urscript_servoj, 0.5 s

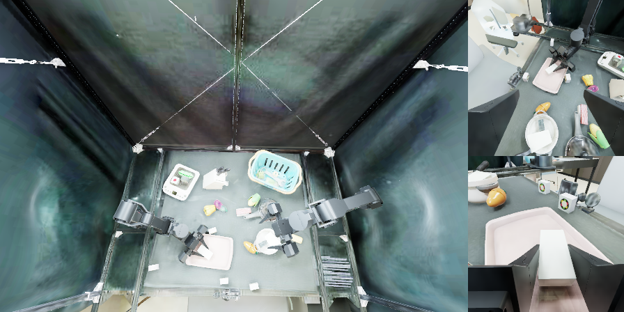R joints -4 103 15 61 18 8, 147 -136 29, 52 73 -43, 82 -58 1, 33. L joints 0 71 79 -47 0 0, 101 124 310, 22 -74 -63, -96 -29 0, 86. Camera 175 -16 1127, -44 3 -90, 2 100 2
servoj([-0.0673, 1.8001, 0.2610, 1.0666, 0.3079, 0.1472]) # right
rq_move(158) # right
servoj([0.0086, 1.2346, 1.3749, -0.8226, 0.0040, -0.0041]) # left
rq_move(0) # left

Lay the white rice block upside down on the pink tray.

servoj([-0.0674, 1.8024, 0.2587, 1.0742, 0.3119, 0.1393]) # right
rq_move(89) # right
